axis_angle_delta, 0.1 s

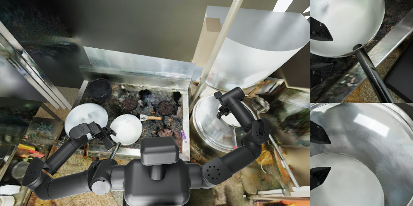R 464 -528 151, 9 -22 -97, 35 -91 24, 47. L 305 308 113, 16 -18 -97, -61 76 -24, 47. Camera -87 27 1232, 52 -3 -85, -1 -100 3

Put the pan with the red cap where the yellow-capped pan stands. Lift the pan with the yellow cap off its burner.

right position: 0.1 -0.7 -2.8; rotation: -0.28 0.74 0.61 0.5; gripper: 4.6
left position: 0.2 -0.3 -2.8; rotation: -0.02 0.79 0.62 0.6; gripper: 4.6
